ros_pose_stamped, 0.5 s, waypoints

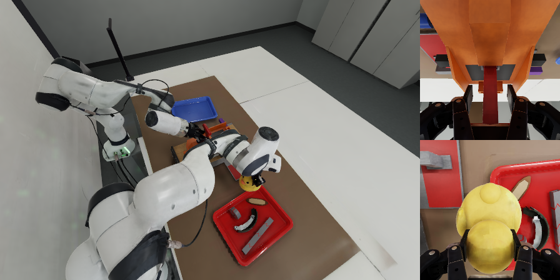R 572 -284 180, 0 0 -100, 1 -100 0, 56. L 481 30 206, 71 1 -70, -1 100 1, 52. Camera 245 -528 951, 26 55 -79, 90 -43 0
right_pose: {position: {x: 0.5724, y: -0.2844, z: 0.1799}, orientation: {x: -1.000, y: -0.006, z: -0.001, w: 0.002}}
right_gripper: {position: 0.0565}
left_pose: {position: {x: 0.4808, y: 0.0300, z: 0.2061}, orientation: {x: -0.003, y: 0.923, z: 0.006, w: 0.385}}
left_gripper: {position: 0.0517}

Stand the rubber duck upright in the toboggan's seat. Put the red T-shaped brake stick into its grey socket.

right_pose: {position: {x: 0.5688, y: -0.1577, z: 0.2278}, orientation: {x: -1.000, y: -0.005, z: -0.003, w: -0.001}}
right_gripper: {position: 0.0163}
left_pose: {position: {x: 0.4637, y: 0.0309, z: 0.2276}, orientation: {x: -0.003, y: 0.923, z: 0.006, w: 0.385}}
left_gripper: {position: 0.0518}
